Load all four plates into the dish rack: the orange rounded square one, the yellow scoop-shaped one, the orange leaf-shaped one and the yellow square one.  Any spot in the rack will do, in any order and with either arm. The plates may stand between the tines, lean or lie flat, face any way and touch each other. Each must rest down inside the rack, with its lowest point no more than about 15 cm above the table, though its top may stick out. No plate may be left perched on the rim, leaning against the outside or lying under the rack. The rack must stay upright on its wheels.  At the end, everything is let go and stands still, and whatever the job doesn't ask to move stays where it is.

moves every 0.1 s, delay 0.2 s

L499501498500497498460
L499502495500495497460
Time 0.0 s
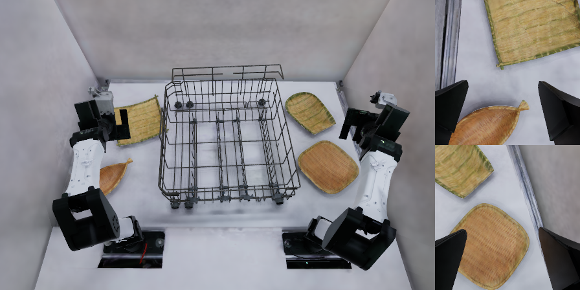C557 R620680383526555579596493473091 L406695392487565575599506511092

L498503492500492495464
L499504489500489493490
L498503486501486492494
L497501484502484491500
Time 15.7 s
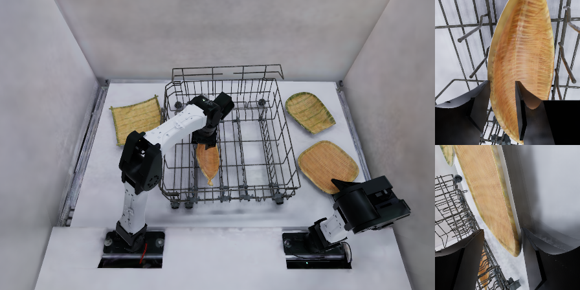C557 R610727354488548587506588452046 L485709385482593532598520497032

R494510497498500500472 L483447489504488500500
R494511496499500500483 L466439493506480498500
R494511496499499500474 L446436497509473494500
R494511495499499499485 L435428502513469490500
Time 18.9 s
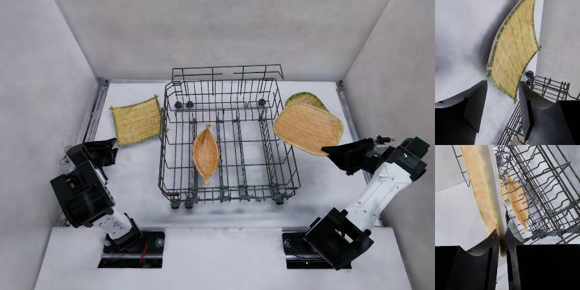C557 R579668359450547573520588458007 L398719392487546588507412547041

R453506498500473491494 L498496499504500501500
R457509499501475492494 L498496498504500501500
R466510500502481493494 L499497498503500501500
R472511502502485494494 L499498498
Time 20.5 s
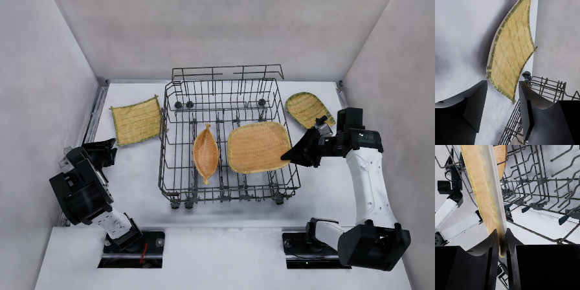C557 R551676355429561534555579473007 L398719392486542590507410543041

R498497499
R498497498
R498497498
R498497498
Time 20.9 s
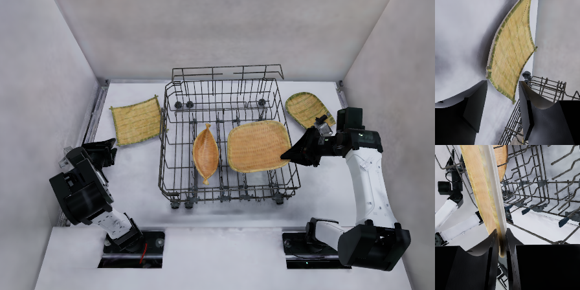C557 R551676356429561535555579474007 L398719392486542590507410543041

R499498498
R499498498
R500499498
hold
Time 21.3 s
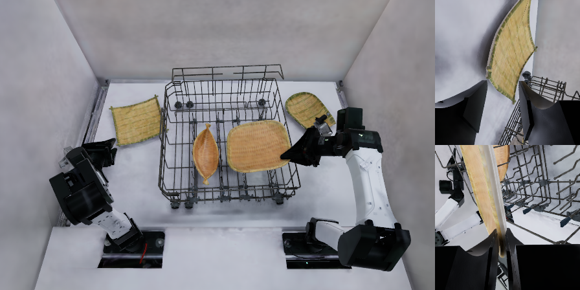C557 R550675356428560535554580475007 L398719392486542590507410543041

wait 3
R502506500500500497494
R504511501502499494494
R505520502502499493494
R506528503504499492494
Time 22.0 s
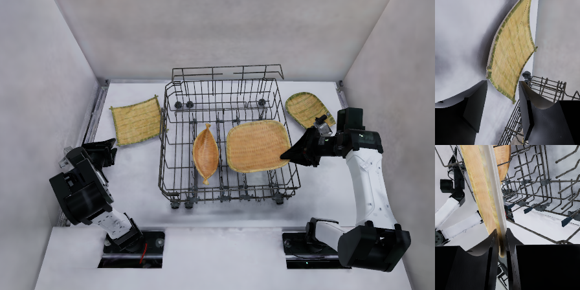C557 R550675355427559535554580475007 L398719392486542590507410543041

R506534504504499492494
R506535504504500492494
R506529506504500492494
R506524507505500492494
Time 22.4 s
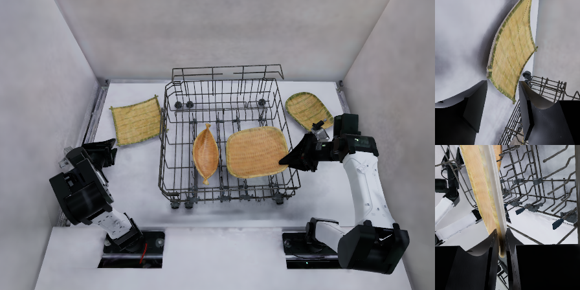C557 R550684353428561532555579473007 L398719392487542590507410543041

R506518507505500493494
R505516506504500494494
R506514505504500494515
R506513505503500494515
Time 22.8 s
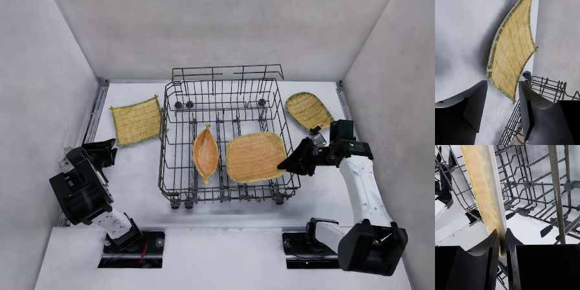C557 R550689353428562532556579474007 L398719392487542590507410543041

R507514505504500494525 L498502501501501501500
R507518504502500494513 L497504503503501502500
R510514498500499494509 L497510505502501502500
R512508494499499494500 L498513508503501502500
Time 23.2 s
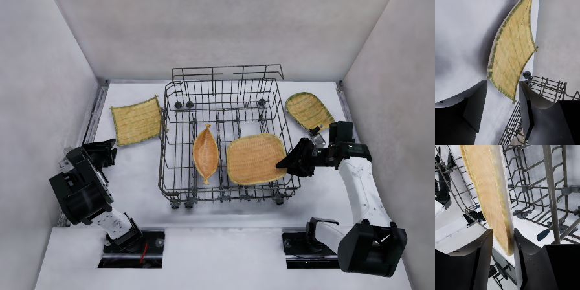C557 R550690354428561533556579476028 L398720392487543589506410544041

R517499489499498495500 L499511513503501502500
R520492485497498495500 L501508518504501503500
R525482494505497493500 L503504523504500503500
R528475504513495491500 L506498529505500503500
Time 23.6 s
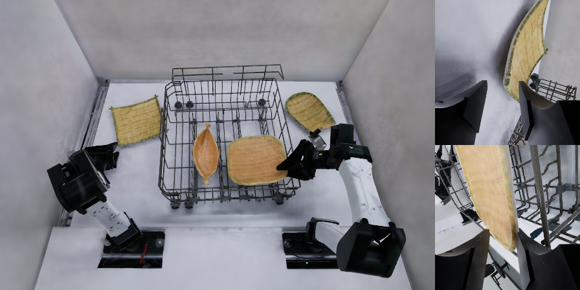C557 R553691351428562532557579476032 L398729393488546588504412547041

R531482515521492487500 L506497529504500502500
R532492521525489483500 L505498527
R532505524526486479500 L502499522
R533511528528485476500 L502499520
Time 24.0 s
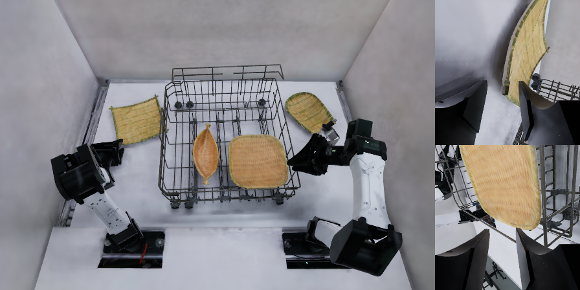C557 R559683354430559540561579490032 L401729399490543590507410544041

R536514533530485474500 L501499517501499501500
R538516537531486472500 L501499515
R540517540531486470500 L500501510500499500486
R541520541530487468500 L499504506500499500486
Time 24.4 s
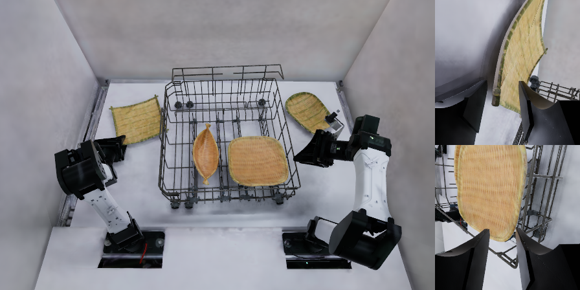C557 R566685360433558546571568518032 L403729403489542590507410543041

R544523541529487467500 L498504504500500500475
R546526541528489465500 L497502504501500501484
R547530540526490465500 L497502503502500501476
R547533539524490464500 L498504502501500501486
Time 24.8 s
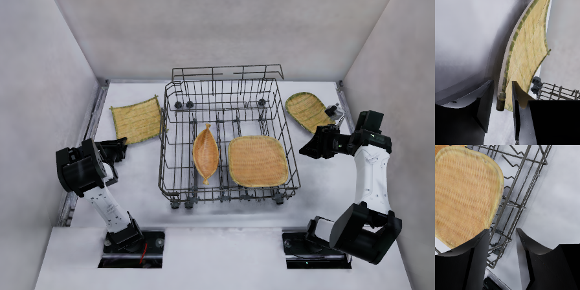C557 R574688372438555556578537550032 L403731404490543590507410544014

R549531540524491463500 L499507501500500501488
R550530541524491462500 L499508499499500500488
R550529540524492462500 L499508499498500500488
R550528540524492461500 L499508498
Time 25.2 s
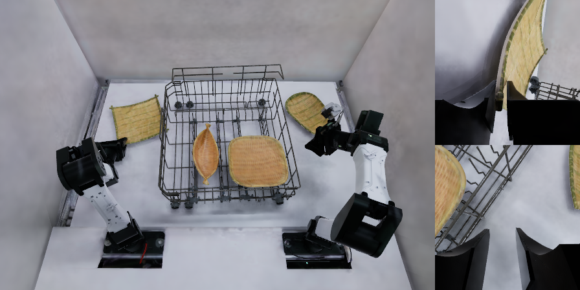C557 R582694381444555562576503565032 L403731405490540591508409541012

R550527540523493461500 L499508497497499502490
R550526540523493460500 L498507497496499504490
R551524540523494460500 L498506496496499505490
R551524539523495460500 L498505496496499507490
